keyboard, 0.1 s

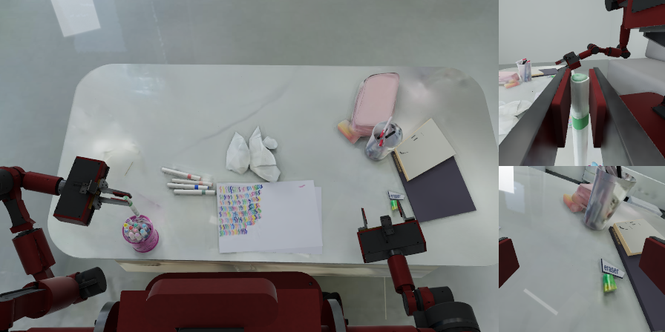R 373 1217 437, -2 36 93, 95 -28 13, 92. L -301 1054 407, 98 -1 -20, -20 1 -98, 12. Camera 1319, 0 90 43, 100 0 0

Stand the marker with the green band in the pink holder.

L> f5 x12
